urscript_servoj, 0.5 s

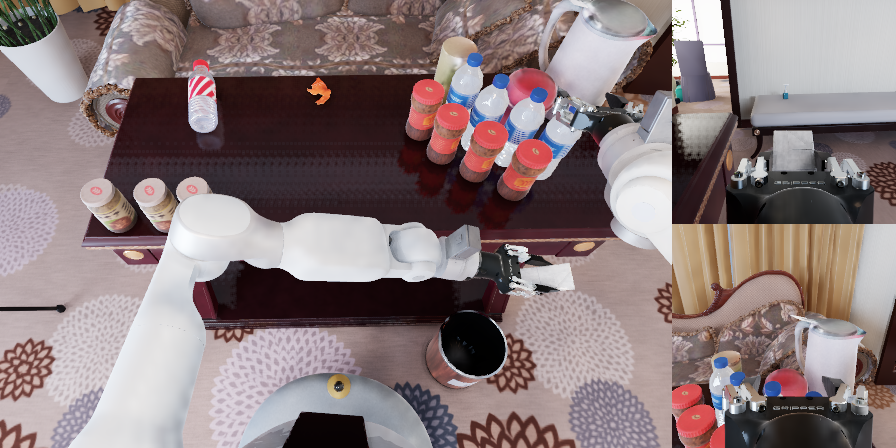R joints 48 10 -68 114 112 -25 43, 619 -379 280, 93 -9 -34, -9 -100 0, 77. L joints 167 89 -100 -76 -77 -7 11, 401 -400 21, -1 -96 -26, -100 2 0, 50. Camera 74 -1 764, 49 3 -87, 5 -100 0
servoj([0.8429, 0.1703, -1.1857, 1.9902, 1.9492, -0.4329, 0.7571]) # right
rq_move(65) # right
servoj([2.9206, 1.5529, -1.7378, -1.3249, -1.3485, -0.1308, 0.1944]) # left
rq_move(132) # left

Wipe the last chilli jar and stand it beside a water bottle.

rq_move(64) # right
servoj([2.9293, 1.5578, -1.7427, -1.3166, -1.3456, -0.1349, 0.1879]) # left
rq_move(220) # left
